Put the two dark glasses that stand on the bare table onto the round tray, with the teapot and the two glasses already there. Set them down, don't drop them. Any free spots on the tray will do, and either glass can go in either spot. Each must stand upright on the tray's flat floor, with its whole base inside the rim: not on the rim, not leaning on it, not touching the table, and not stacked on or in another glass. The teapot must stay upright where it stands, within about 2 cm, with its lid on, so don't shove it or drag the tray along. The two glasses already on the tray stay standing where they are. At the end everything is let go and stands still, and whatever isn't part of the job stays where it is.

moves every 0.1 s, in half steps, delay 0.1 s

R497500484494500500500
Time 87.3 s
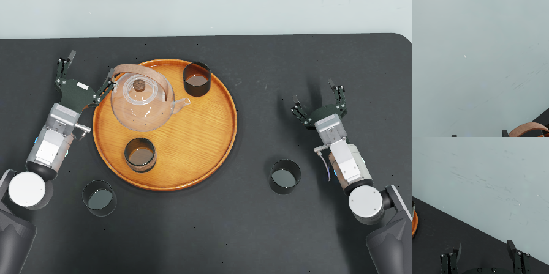C566 R554737380472508596590467529070e593714240 L444712383533498594588538470070e401711244

R494500468488500501500
R493498452482500501500
R493498444478502501500
R490498431474502502500
R487500419470500502500
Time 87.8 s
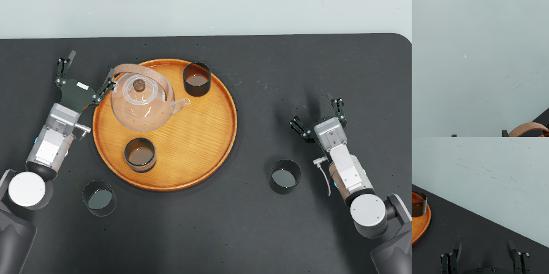C566 R552737371473523594591473532070e597712233 L444712383533498594588538470070e401711244

R486506409466500502500
R484512405464500502500
R482520407464500502500
R484524409466502502500
R487528419468502502500
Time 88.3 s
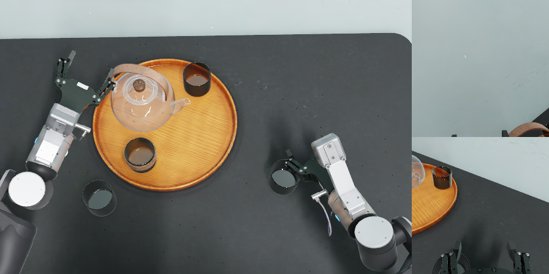C566 R549740351473548584591486538070e603707223 L444712383533498594588538470070e401711244

R487530425470500502500
R492526438474500502500
R493522446478502501500
R496516460484502501500
R492514468488500503500
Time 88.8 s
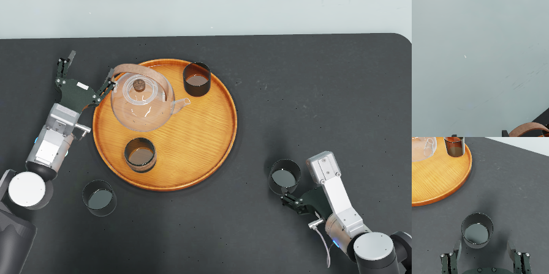C566 R546747332473568568592498539070e603706217 L444712383533498594588538470070e401711244

R497508484494500500500
R500502494
hold
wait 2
R497518510
R493534520
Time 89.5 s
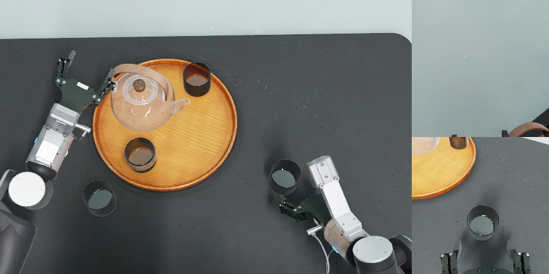C566 R545749329473570566592500539070e603706216 L444712383533498594588538470070e401711244

R486542533
R481538543
R479526547
R479518545
R484512537
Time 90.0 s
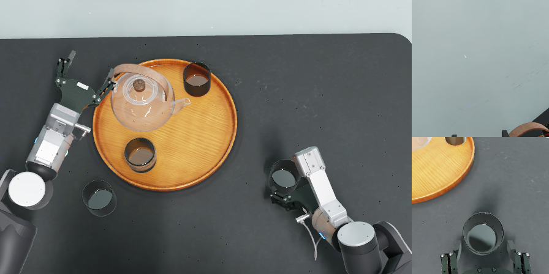C566 R542758338473571565592500539070e599711223 L444712383533498594588538470070e401711244

R486510529
R493504516500500500480
R495500508500500500480
R498500502500500500487
R498500500500500500488
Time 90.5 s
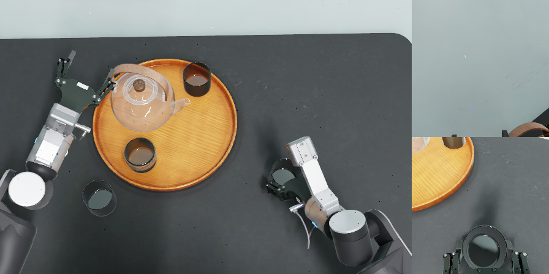C566 R540760342473571565592500539064e596713228 L444712383533498594588538470070e401711244

R500500500500500500488
hold
R500488500
R500472500
R500452504
R500442506
R500460506e511492509
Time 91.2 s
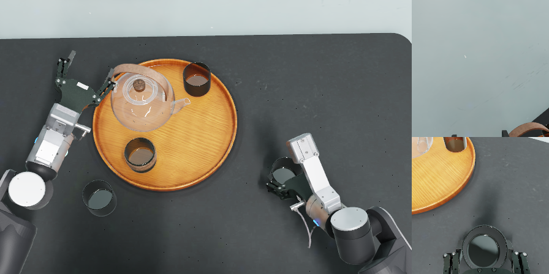C566 R540756342473571564592500539064e596713228 L444712383533498594588538470070e401711244

R500482504e510492505
R504496502
hold
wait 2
R479498519
R456500537500496500490
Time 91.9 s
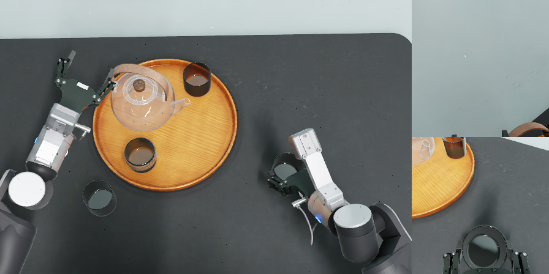C566 R540751343473571565592500539064e597712231 L444712383533498594588538470070e401711244

R431500552500492502490
R422496563500490502490
R408496574500486502490e458500601
R401494582502484500490e455488611
R405492584502486500490
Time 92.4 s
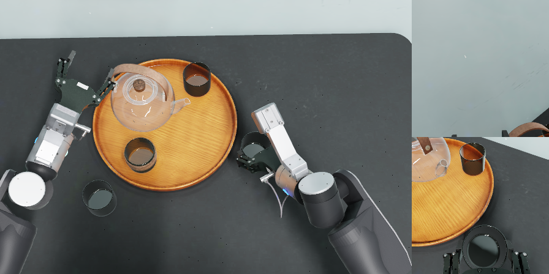C566 R522752356467571562589501546064e587715248 L444712383533498594588538470070e401711244

R407492578502488500490
R422504565
R433516552
R460530531
R479534513
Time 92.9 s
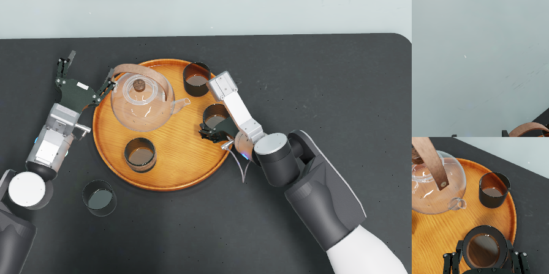C566 R504753372464570561586500552064e575712266 L444712383533498594588538470070e401711244

R494530502
R496520498
R496508498
R498506498
R498504498
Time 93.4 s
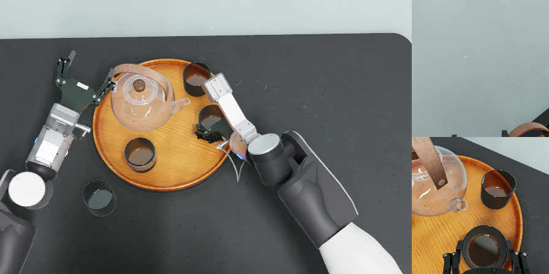C566 R502758374463570561585500552064e573712268 L444712383533498594588538470070e401711244

R498504498
R498504498
R498504498
R498502498
R498502498
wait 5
R500502498500500500514
R500502498500500500507
R500502498500500500506
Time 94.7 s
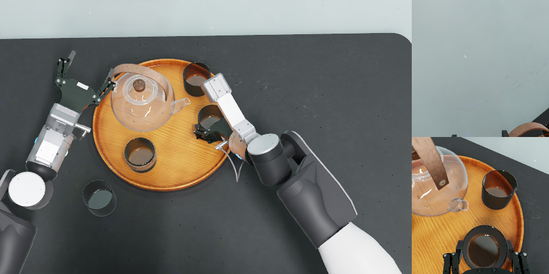C566 R501759373463570561585500552066e572712268 L444712383533498594588538470070e401711244

hold
hold
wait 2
R509482489
R516466475
R530452460
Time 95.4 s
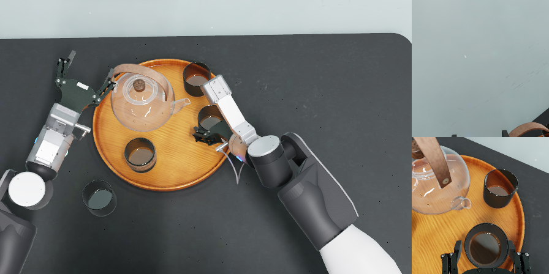C566 R502757372463570561585500552069e574713266 L444712383533498594588538470070e401711244

R535444452
R508448435502494502500
R479456423504486504500
R441484420504478506500e529498480
R419506429504474506500e520492495
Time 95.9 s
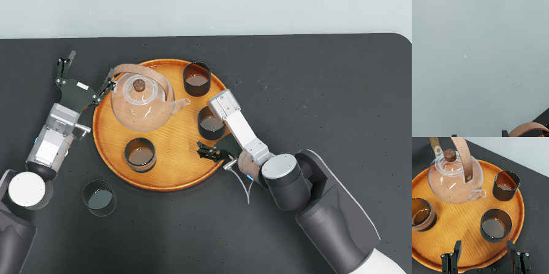C566 R503745359459569560583500556069e581714258 L444712383533498594588538470070e401711244

R410518431506470504500
R408512436508468505500
R410512435506466506500
R412514435506466506500
R416514441506472506500
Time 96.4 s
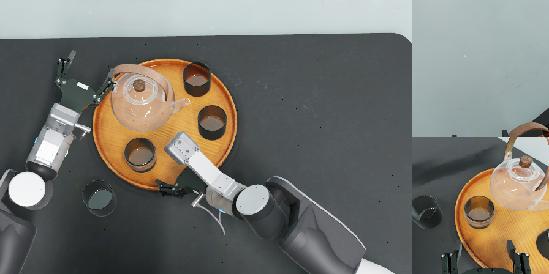C566 R480747341440563550565501576069e583713258 L444712383533498594588538470070e401711244

R416514443504476506500
R427510450504480504500
R437508456504484504500
R450504465502490502500
R458506471500494502500
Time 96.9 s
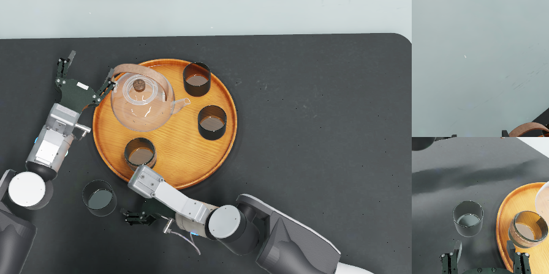C566 R460750327428557539548500588069e578714261 L444712383533498594588538470070e401711244

R477504485
R492504495
hold
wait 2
R484512505
R467524510
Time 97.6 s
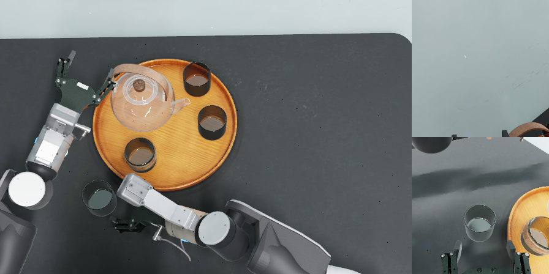C566 R456751324427557538546500589069e575715261 L444712383533498594588538470070e401711244

R453530515
R449528519
R451524521
R457520521
R467514516
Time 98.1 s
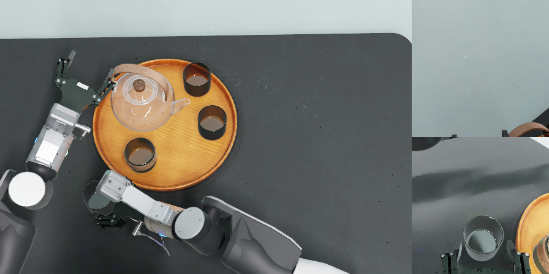C566 R446757328427557538547500588069e565716264 L444712383533498594588538470070e401711244

R473510514
R484506507500498500481
R494502502500498498481
R500500502500500498487
R500500500500500500488
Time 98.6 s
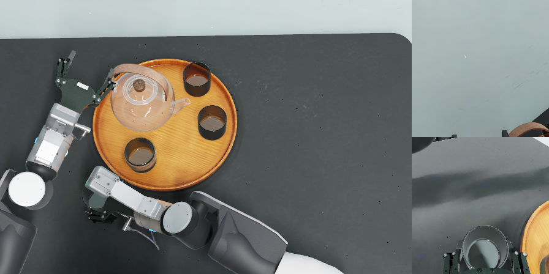C566 R441760331427557538546500589063e559716266 L444712383533498594588538470070e401711244

R500500500500500500488
R500486500
R500472500
R500452504
R502444506
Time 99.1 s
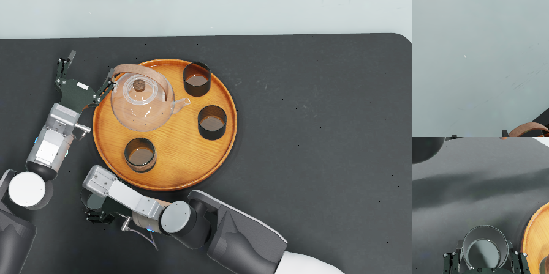C566 R441758330427558537546501589064e559715267 L444712383533498594588538470070e401711244

R502462506
R500482504
R504498504
R502498504
R502498504
R502498502
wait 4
R528500494500504500490
R553500487500506500490
